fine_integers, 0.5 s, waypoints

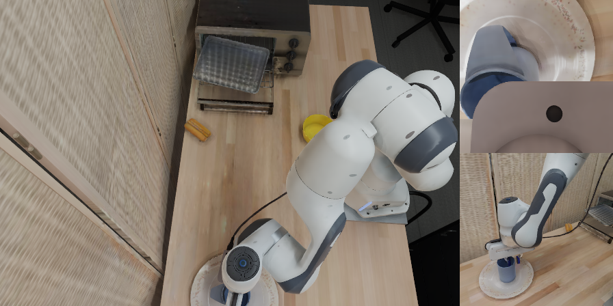R 395 321 85, 1 0 -100, -17 -99 0, 30. Camera 412 447 1127, 3 -45 -89, -100 -7 0
39503,32108,8548,31293,-2686,116,3007

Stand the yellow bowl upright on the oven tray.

39003,29611,17308,31312,-2687,-19,3018
